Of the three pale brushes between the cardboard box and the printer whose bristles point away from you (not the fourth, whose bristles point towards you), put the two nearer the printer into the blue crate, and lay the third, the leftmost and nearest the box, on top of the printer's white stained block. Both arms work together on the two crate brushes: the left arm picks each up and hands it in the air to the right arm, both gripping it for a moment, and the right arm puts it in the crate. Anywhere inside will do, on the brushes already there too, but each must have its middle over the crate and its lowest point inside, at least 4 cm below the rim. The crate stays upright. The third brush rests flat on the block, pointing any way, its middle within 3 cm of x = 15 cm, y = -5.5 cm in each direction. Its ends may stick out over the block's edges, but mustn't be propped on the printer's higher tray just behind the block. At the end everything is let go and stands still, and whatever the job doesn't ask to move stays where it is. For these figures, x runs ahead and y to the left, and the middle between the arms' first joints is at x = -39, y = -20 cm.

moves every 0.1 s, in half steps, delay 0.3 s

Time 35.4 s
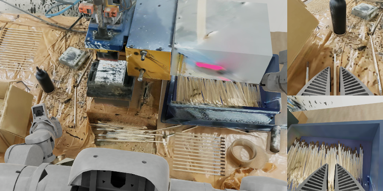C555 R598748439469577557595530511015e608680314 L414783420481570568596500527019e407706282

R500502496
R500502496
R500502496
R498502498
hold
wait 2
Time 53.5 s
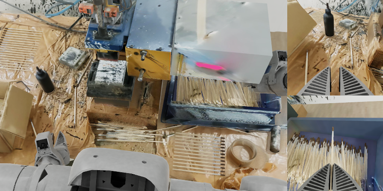C555 R593755440474580554596522514005e605682316 L425773398485555582597493523018e411695252

R501532510 L466506504505492505500
R497538506500498496500 L466506504502492504500
R499532504 L470504504502494504500
R497520506502498498500 L476502503502494504500
R501516506 L480502502502496502500e514504498
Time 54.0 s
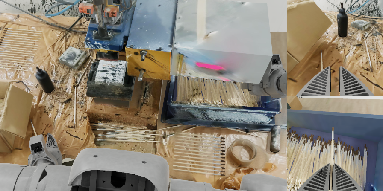C555 R594763444476580555597517517005e602684319 L416776399476552582596497529018e413697253

R500518502500498498500 L484498504502496502500
R500518500 L488500501
R500510504502498498500 L490500501
R500510504 L488500503502498502500
R500514500 L488500503502496502500
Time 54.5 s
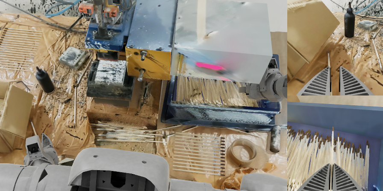C555 R593770445477581554597516518005e600686320 L411778399472551581594499534018e415698254

R500516498 L490498503
R500510498 L494496503
R500506498 L496494502
L498494502
L498494502
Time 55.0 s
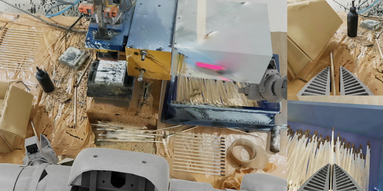C555 R593771445477581554597515518005e599686321 L409779399470551581594500535018e416698254

L498494502
L498494502
L498494502
L498496502
hold
hold
